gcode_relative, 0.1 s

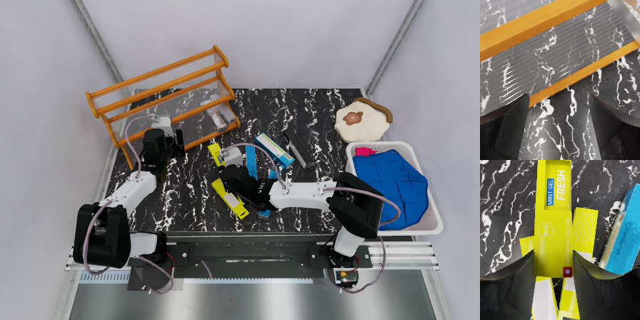R 256 70 105, 76 43 -49, 47 -88 -3, 38. L 378 283 130, 90 2 -44, 2 -100 0, 68. Camera -170 9 941, 51 2 -86, 1 -100 -2

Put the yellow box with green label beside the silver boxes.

T1 G91 G1 X14.4 Y0.7 Z-1.1 A0.2 B0.0 C-0.7 S27.4
T2 G91 G1 X0.0 Y0.0 Z0.0 A0.0 B0.0 C0.0 S68.4
